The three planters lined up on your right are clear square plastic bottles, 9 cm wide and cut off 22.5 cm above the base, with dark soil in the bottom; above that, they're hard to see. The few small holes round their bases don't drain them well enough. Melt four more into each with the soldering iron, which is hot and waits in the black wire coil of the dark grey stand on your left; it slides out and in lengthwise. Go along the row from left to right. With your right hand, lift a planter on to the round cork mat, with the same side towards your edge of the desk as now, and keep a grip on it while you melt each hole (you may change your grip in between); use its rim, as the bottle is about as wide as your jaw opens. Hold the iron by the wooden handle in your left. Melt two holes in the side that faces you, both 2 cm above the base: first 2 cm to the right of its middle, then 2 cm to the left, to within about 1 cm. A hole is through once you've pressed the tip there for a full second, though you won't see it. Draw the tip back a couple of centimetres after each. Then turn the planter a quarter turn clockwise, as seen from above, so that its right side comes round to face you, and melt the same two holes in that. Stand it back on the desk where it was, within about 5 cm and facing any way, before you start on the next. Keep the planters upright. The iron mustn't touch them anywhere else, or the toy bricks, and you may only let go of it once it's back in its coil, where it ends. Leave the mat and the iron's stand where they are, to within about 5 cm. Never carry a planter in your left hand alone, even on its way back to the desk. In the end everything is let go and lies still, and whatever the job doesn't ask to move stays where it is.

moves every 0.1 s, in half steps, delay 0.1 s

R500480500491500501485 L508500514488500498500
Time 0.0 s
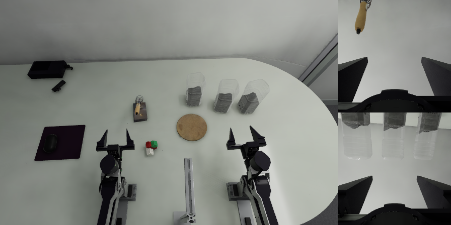C559 R580698346491505599401506491088 L437699345491500600401486491088

R500462500483500504485 L515496527476498495500
R496438509474500505469 L528496538465500491492
R491428518467502507476 L536498546459502491492
R493450514479502505487 L527500531472504496495
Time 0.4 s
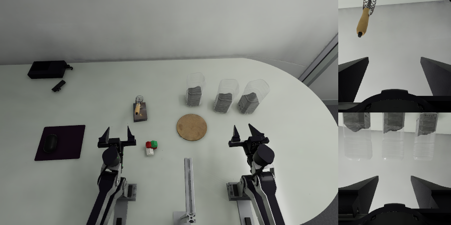C559 R580690348491522597400501491052 L440699350490519598401490491081

R482470532485498501492 L523504530475502497495
R474492552478500500493 L520504531472498496500
R472498558478500500500 L522498532474500496500
R469496561483500500500 L522496532474500496500
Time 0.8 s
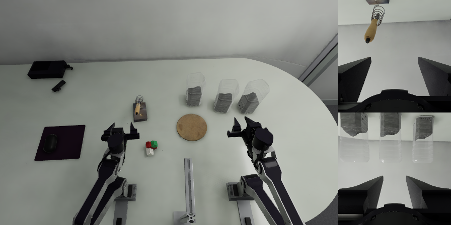C559 R576686356491534593400500491045 L444699355491535593401492493077

R469502565483500500500 L520498533474498495500
R466506568483498500500 L522496534474498495500
R468506569484500498500 L522498534472498494492
R465504570484500498500 L521498536472498496492
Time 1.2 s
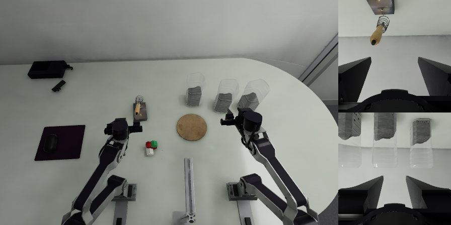C559 R571687366492544590400500491045 L447699359491549587400494493075

R466504568483500500500 L521498536474498496495
R466504568483500500500 L523500536474498495495
R468504569483500500500 L523502536472498494495
R466504568484500498500 L520502537472496494500
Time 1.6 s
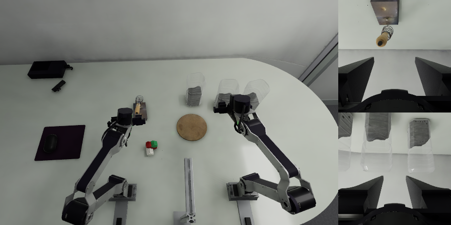C559 R565688379492553584400499491045 L450699365491564576400496492066

R466504568484500498500 L517510540474496496500
R463504570483500500500 L515518544474496496500
R468504569483500500500 L513524545472496494500
R465502570485500501500 L506528541480496497500
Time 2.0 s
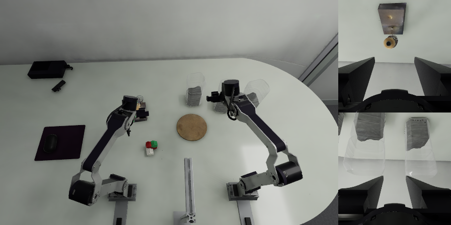C559 R559689392493563577400500491045 L454701371493577563400498491065

R464502572485500501500 L497534535485498499500
R463502570485498499500 L496536528487498500500
R465502564485498499500 L495522519494498500500
R468500556487500501500 L496510511
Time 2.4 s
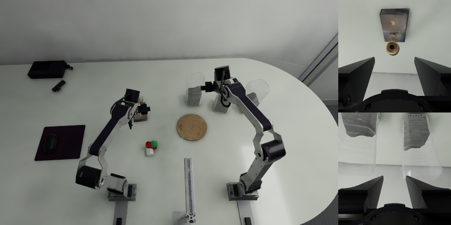C559 R553691406494573569400501491045 L455707376493583555401499490065

R471498549490500503500 L498502506
R476496540493500502500 L498500506
R481498529494500500500 L498500506
R485498524 L499500504
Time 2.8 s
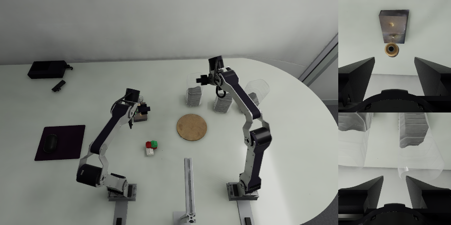C559 R549691414495577564400500491045 L454707376493583555401499489065

R487500518496500500500
R490502515
R490500515495500502500
R489502513
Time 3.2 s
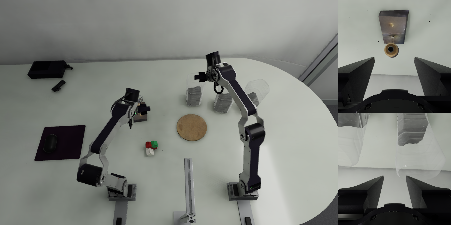C559 R547691417495579562400500491045 L454707376493583555401499489065

R490500515
R492502510497500501500
R494502504
R496502500
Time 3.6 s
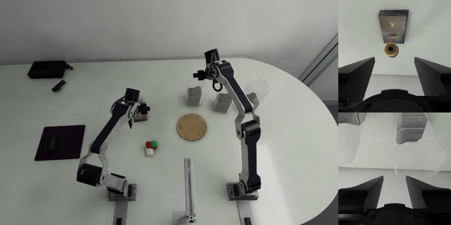C559 R546691420495579561400500491045 L454707376493583555401499489065

hold
R496502499
R496504499
R498504499
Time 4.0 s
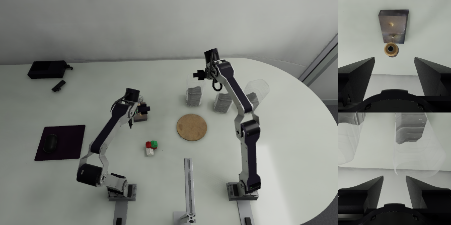C559 R546691420494579561400500491045 L454707377493583555401499489065

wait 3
R497512507 L500516513
R497524514 L498530523
R495538519 L496548528497500501494
R496544522503500499500 L495556530496498500494
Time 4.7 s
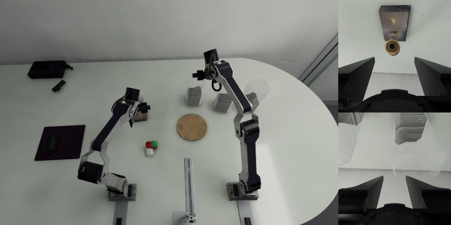C559 R545693421494579561400499491045 L454709380494582557401499490064

R496542522 L495560526496498500493
R497540518 L495556524
R498524512 L495550519496500500494
R502508507 L495546519
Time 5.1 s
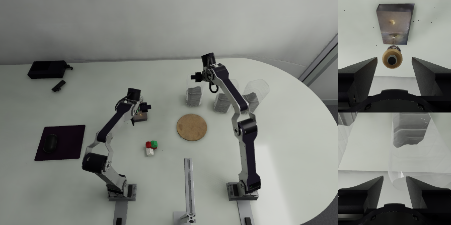C559 R544700425494579561400499491045 L454717386494582556401499489055

R503498503502500501460 L495530509497500501460
R502498501502500501460 L496518500497500501460
R504496501503500499470 L499508497497500501461
R504494501501500498490 L497506497497498501476
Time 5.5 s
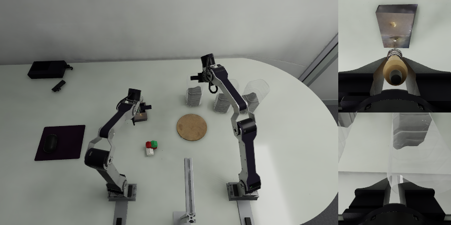C559 R544702425494579561400500491006 L454721388495583556400500490025

R500494500 L497506497497498501476
R501496503 L497506497497498501476
R502496501 L497504497
R502480501 L499492487
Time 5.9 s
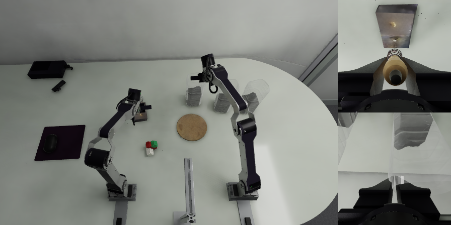C559 R544702425494579561400500491002 L454721388495583556400500490025

R500464500 L499480474
R499448502 L502466460
R498436506507500503499 L504458450
R496438509511500504499 L505452446
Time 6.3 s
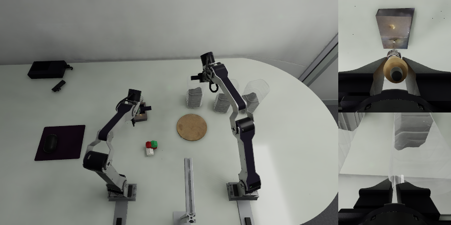C559 R545701424496583556400502491002 L454718383493584554401499490025

R498446512513500505499 L508448443
R496462509511500504499 L511444438
R498472506507500503499 L511444436
R498472506507500503499 L508458456
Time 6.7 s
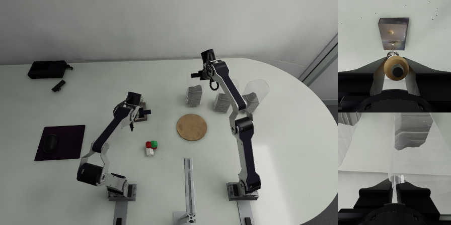C559 R545698424496581558400501491002 L455712374492584553401498489025

R498468506509500504499 L509462465505502498490
R498470506509500504499 L509466465
R499476504507500503499 L510464463
R499486502 L509468469505502498490
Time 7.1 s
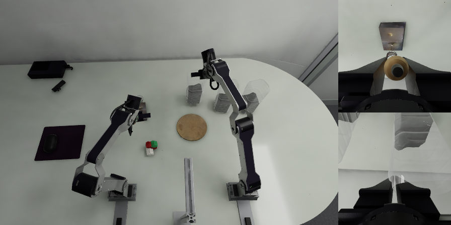C559 R544695425495580560400500491002 L455707367492584553401498489025

R500496500 L507476481505502498490
L508480484
L506482483
L507482481
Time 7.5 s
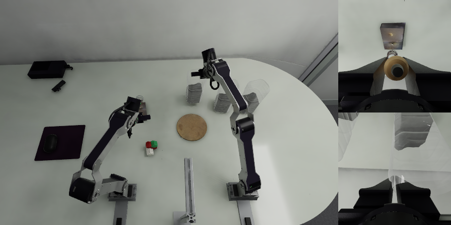C559 R544695425495579561400500491002 L456704363492584554401497489025

L506482483
L506482483
L506482483
L507482488
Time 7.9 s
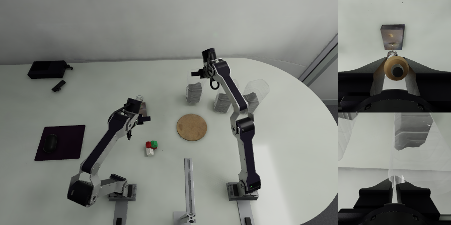C559 R544694425495579561400500491002 L456703360492584554401497489025

L505486491
L504490495
L505490498
L505492498
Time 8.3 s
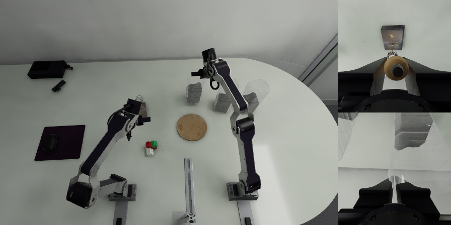C559 R544694425495579561400500491002 L456702359492584554401497490025

L505492498
L503492497
L503496499
hold
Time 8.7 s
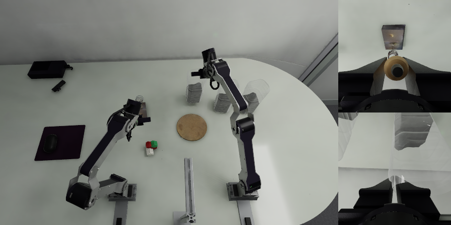C559 R544694425495579561400500491002 L456701359493583555401498490025

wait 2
R499498485 L517506483
R496498471 L535512468504502500490
R494496453 L551518455506506500490
R491498443 L556522446504508501490
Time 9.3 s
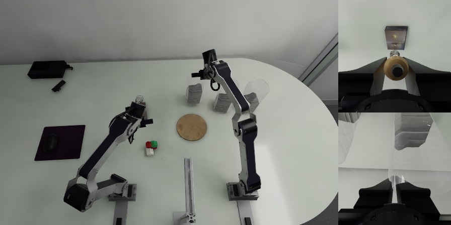C559 R544694422494579561400500491002 L460702356493582556401499488025

R493500440 L561522446506508502490
R498504459 L544516461504508501490
R499504457 L544518461503510503490
R498502448 L548520456504504501490
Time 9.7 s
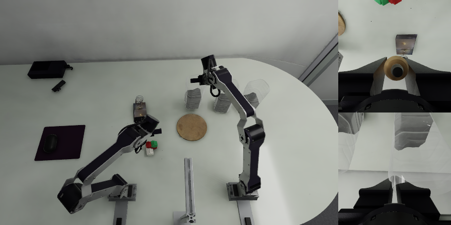C559 R542693412493579561401499490002 L469705348494580559400500490025

R495498434 L561522446503508503490
R493500450 L543520459500510504490
R494502453 L544522461502510505490
R496504447 L548526458505504504490
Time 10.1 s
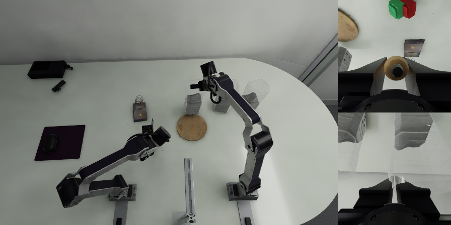C559 R541692402493579561400499490002 L478707340496578563400502492025

R498502437 L560530448502508505490
R496500454 L543526459501510509490
R495500456 L546526464501510509490
R498502448 L553528462504506506490
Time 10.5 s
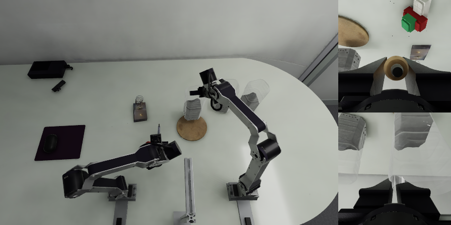C559 R540691393493579561401499490002 L487711332497576565400501493025

R496502437 L563532457504506506490
R494502453 L546524468502506507490
R497510463 L548526475502508507490
R502518467 L558528477504506506490
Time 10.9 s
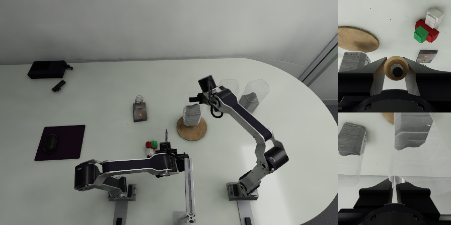C559 R539690383492579561401498489002 L496715326497575566400500495025

R501520462 L568534472505506504490
R498516471 L550528480504504506490
R499520487 L552532487504504506490
R503526499 L560534493503504503490
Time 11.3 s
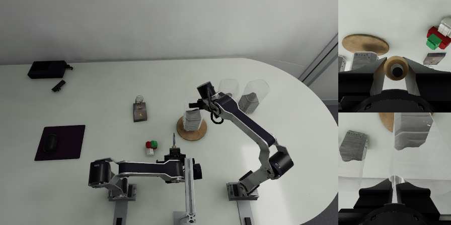C559 R539692377493579561401499489002 L506719322497573568400499497025

R502530501 L573540493503504503490
R504524500 L551532496
R504526500 L550536497505502504490
R502530501498504499499 L556540500507502503490
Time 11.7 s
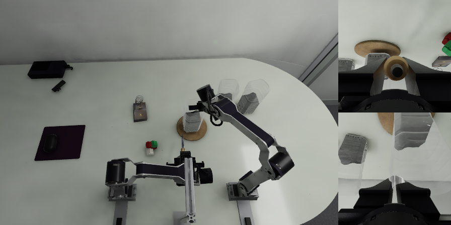C559 R539696377493579561401499490002 L517725321498572570400499499025

R503532499 L561542497507502503490
R500532494495502496499 L552544498507502505490
R499530491493502495499 L545540500507500503490
R500530489493502497499 L536536501507500503490
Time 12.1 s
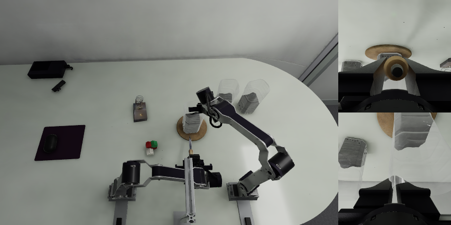C559 R539700376493579561400498491002 L527730321499569573400499500025

R500534489491500496499 L530530500507502503490
R502532490491500495499 L517520500
R499532491491500495499 L515516499
R499532491491500495499 L515516501504500501490
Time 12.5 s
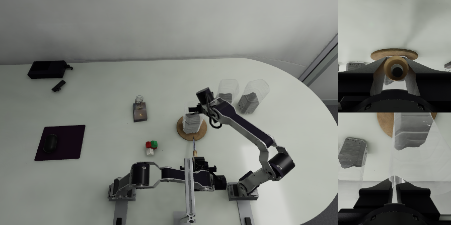C559 R539700376493579561400498492002 L532735320499566575400498500025

R501532492491500495499 L516514502
R501530492491500495499 L513516500504500501490
R500530494491500496499 L513516500
R500526494493500497499 L513516500504500501490
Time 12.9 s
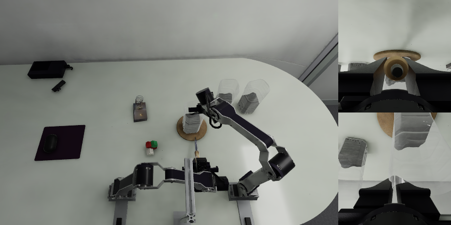C559 R539700376494579562400498492002 L535736320499565576400498500025

R500526494493500497499 L512514502
R500524494493500497499 L508510501
R501524492493500495499 L504506501
R501524492493500495499 L499504502
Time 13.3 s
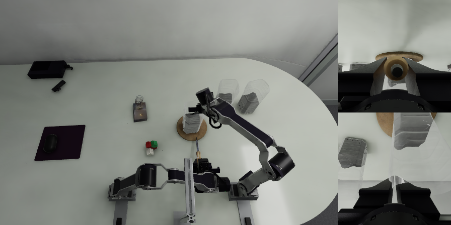C559 R539700376494578562400498492002 L536738320499564577400498500025

R501522492493498497499
R501522492493498497499
R501522492493498497499 L499504502
R501522492493498497499
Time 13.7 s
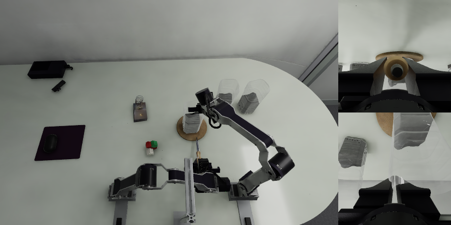C559 R538700376494578562400498492002 L536738321499564577400498500025

R501522492493498497499
R501522492493498497499
R501522492493498497499
R502522490493498497499 L489496511
R502522488493498497499 L480494520
R502522488493498497499 L478494518
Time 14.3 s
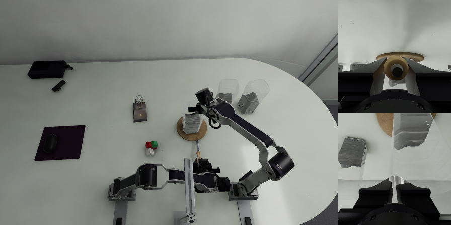C559 R538700376494578562400498492002 L536738321499564577400498500025

R500522487493498497499 L488490521
R500522487491498496499 L494492521
R501522485491498496499 L495494524
R501522485491498496499 L495496519
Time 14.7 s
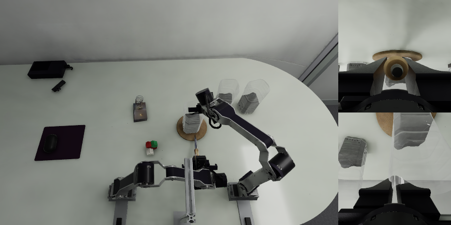C559 R539700376494578562400498492002 L534738325499564577400498500025

R501522485491498496499 L496494516
R501522485491498496499 L497496514
R501522485491498496499 L497496514
R501522485491498496499 L497496514
